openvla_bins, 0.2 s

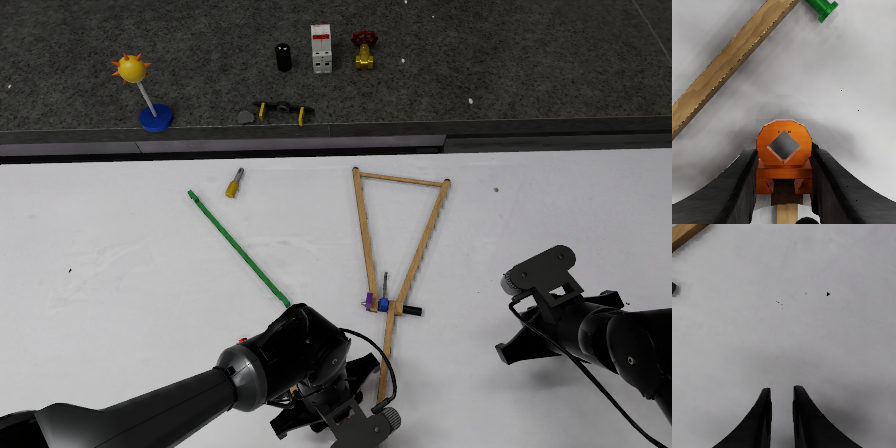R 256 123 599, -4 7 100, 90 -42 7, 8. L 0 262 628, 14 65 75, -83 49 -26, 27. Camera 710, 0 -48 -88

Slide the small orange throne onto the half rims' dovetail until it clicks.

128 128 128 128 128 128 20 127 129 129 129 127 129 0
